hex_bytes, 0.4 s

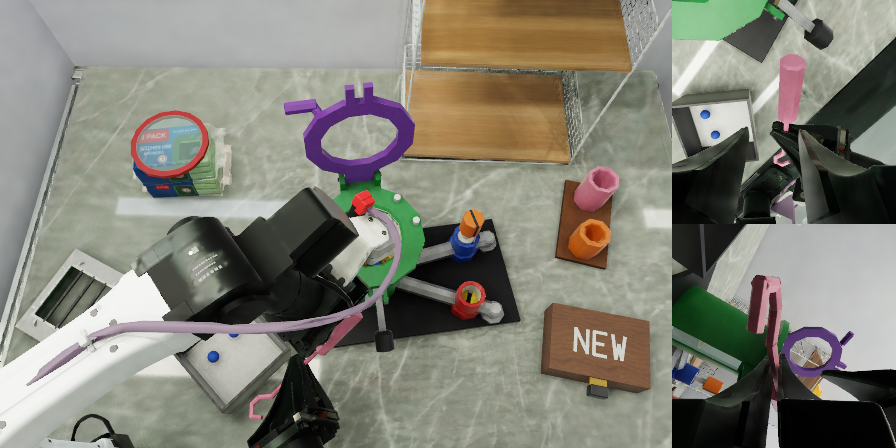R -74 724 141, -39 25 88, -52 -85 1, 5. L -45 642 182, 36 91 20, 64 -9 -77, 40. Camera 869, -3 90 43, 100 3 0

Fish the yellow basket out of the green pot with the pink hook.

8288088127FE8017E4FFF800800800800800800874
